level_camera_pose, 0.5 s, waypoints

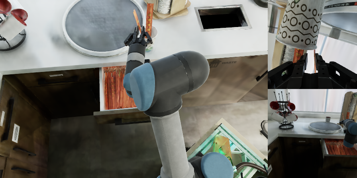R 27 768 688, 12 0 99, -95 28 11, 19. Camera 918, 0 90 45, 100 0 0
R507692422512500599405528511019

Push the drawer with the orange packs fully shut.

R509694386510538592403523501018
